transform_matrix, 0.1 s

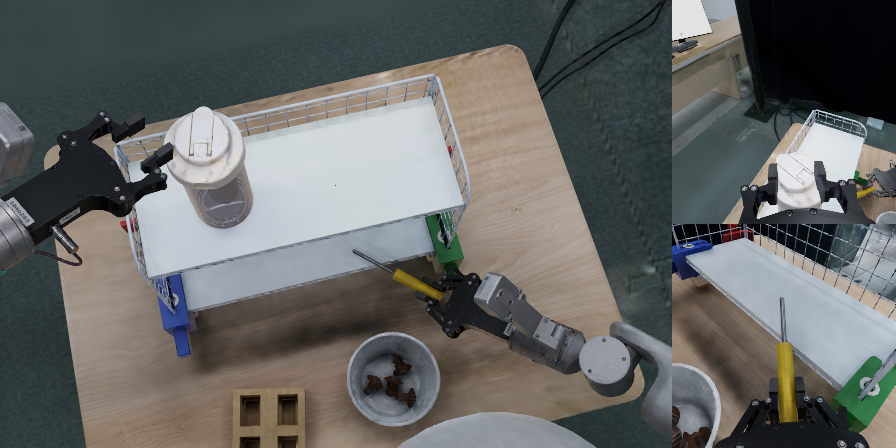R 340 -115 102, 65 66 -37, 73 -67 10, 15. L 454 170 517, 47 -84 -28, -87 -50 0, 35. Camera 110 77 1217, 30 -8 -95, -25 -97 0
right matrix: 0.183 0.734 0.654 0.340 0.336 -0.672 0.660 -0.115 0.924 0.099 -0.369 0.102; gripper: 0.015
left matrix: 0.142 -0.869 0.475 0.454 -0.239 -0.495 -0.835 0.170 0.961 0.005 -0.278 0.517; gripper: 0.035

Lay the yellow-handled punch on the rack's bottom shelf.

right matrix: 0.275 0.573 0.772 0.356 0.235 -0.819 0.524 -0.090 0.932 0.038 -0.360 0.106; gripper: 0.000
left matrix: 0.143 -0.869 0.474 0.454 -0.240 -0.495 -0.835 0.170 0.960 0.006 -0.279 0.517
